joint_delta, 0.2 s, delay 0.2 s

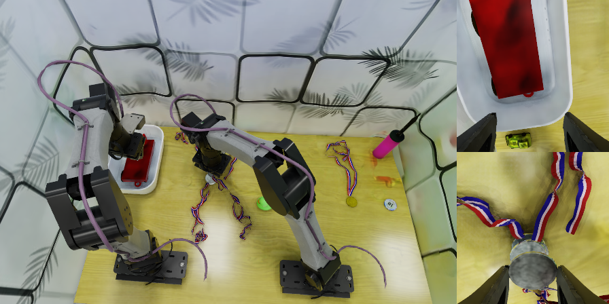R joints 48 128 101 -63 0 71, 288 86 53, 0 0 -100, -40 -92 0, 35. L joints 20 88 72 -68 4 28, 276 319 159, 12 -3 -99, -14 -99 1, 51. Camera -96 20 879, 49 2 -87, 7 -100 2

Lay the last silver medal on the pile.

R501502502494500497495 L500500500500500500501
